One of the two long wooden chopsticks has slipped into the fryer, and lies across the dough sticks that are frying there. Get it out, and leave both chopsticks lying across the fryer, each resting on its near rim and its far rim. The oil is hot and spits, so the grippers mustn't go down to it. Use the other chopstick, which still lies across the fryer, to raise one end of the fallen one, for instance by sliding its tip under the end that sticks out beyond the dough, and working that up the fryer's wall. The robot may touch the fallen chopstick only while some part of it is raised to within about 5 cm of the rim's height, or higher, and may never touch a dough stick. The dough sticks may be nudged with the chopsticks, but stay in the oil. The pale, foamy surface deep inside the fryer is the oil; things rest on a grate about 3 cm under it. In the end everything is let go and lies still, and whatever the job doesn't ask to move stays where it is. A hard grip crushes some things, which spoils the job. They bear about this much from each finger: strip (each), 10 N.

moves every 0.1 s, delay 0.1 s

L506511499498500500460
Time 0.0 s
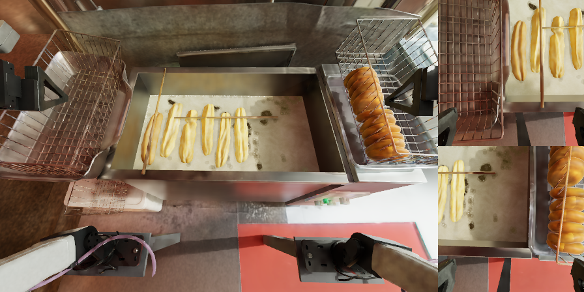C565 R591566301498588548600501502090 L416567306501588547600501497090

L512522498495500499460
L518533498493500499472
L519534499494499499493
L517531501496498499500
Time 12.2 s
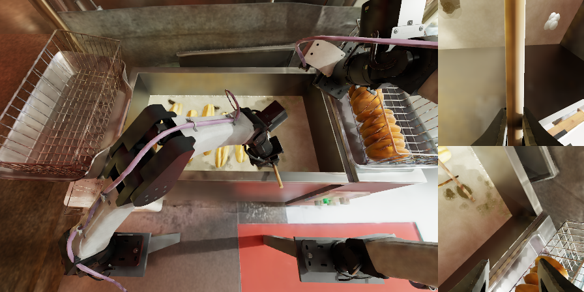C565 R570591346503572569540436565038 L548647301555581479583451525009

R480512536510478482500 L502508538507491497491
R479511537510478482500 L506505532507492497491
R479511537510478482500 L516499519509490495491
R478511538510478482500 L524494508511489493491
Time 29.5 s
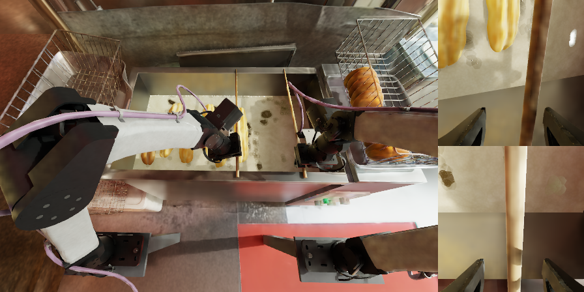C565 R572636298500600499600500499045 L513638307543590509590457504044

R502442491 L483445506507504497500
R502467483494500499500 L491469504506505498500
R503484480493500499500 L498486505505506499500
R503493483494500499500 L503494507505506499500
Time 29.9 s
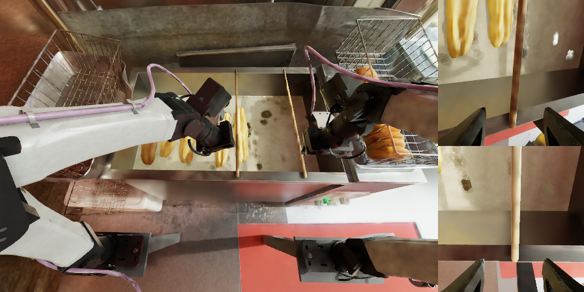C565 R572623298500600499600500499045 L507625306544589510590456504044

R502494488497500499500 L505494509506505498500
R501494492 L506493511507505497500
R501494494 L507493513508505497500
R502494495 L508493513507504497500
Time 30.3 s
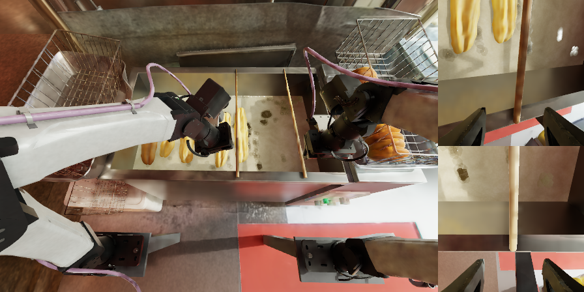C565 R572623296500600497600500499045 L507625306543590509590457502044

R501496497 L507493511506503497500
R501498499 L506494509504502497500
L505495507503501498500
L504496505
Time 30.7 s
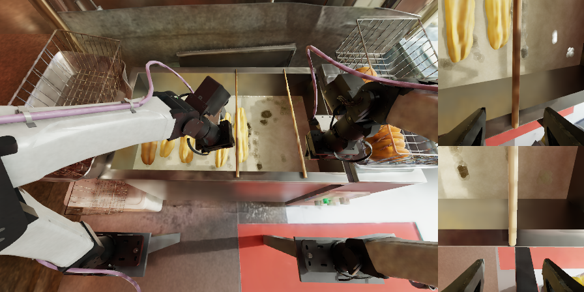C565 R572622295500600497600500499045 L508624308546588512589454497044

L502499502
hold
L499503498
L499503498
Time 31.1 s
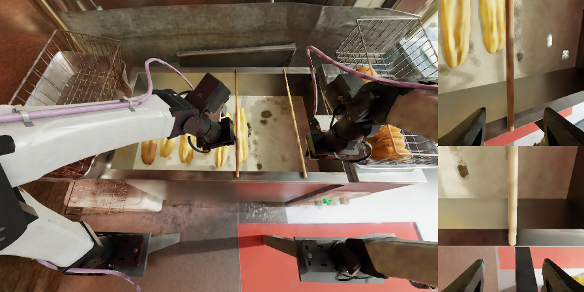C565 R572622295500600497600500499045 L509623309546588513589454497044

L499503498
L499503498
L499503498
L499503498
L499503498
L499502498
L499503498
L499502498
L499502498
L499502499
L499502499
L499502499
L499502499
L500501499
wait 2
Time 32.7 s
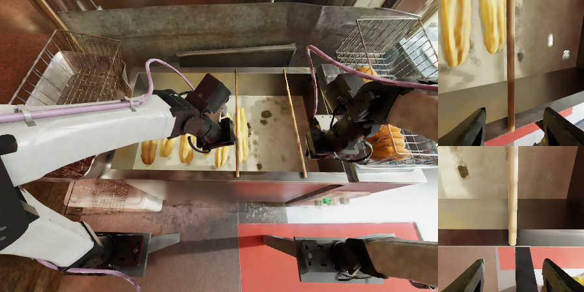C565 R572622296500600497600500499045 L509623309546588513589454497044

hold
hold
hold
hold
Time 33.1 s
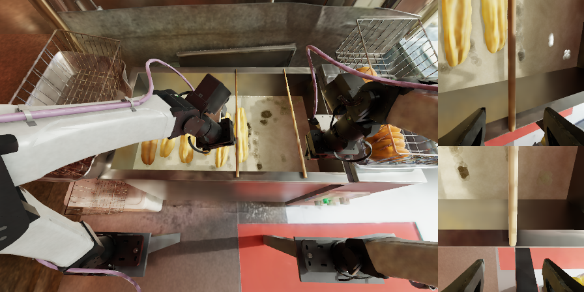C565 R572622296500600497600500499045 L509624309546588513589454498044

done
